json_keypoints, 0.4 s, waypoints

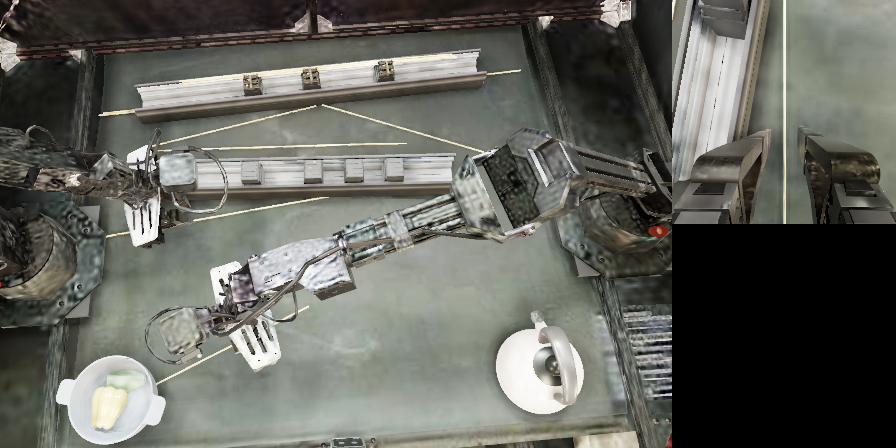R -142 154 33, -15 34 -93, -93 -38 1, 21. L 61 232 34, 6 -43 -90, -99 -11 -1, 22. Camera -283 11 831, 36 -2 -93, -8 -100 0
{"right": {"points": [-124.1, 112.6, 143.9, -123.4, 161.7, 32.6, -161.3, 146.3, 33.0]}, "left": {"points": [54.0, 283.6, 142.7, 39.7, 230.1, 34.2, 81.9, 234.9, 34.5]}}

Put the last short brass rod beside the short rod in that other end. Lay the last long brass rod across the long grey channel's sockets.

{"right": {"points": [-129.9, 115.7, 120.7, -129.3, 166.3, 10.0, -167.4, 150.3, 10.2]}, "left": {"points": [54.9, 284.5, 121.6, 40.6, 235.6, 11.1, 81.3, 240.5, 11.3]}}
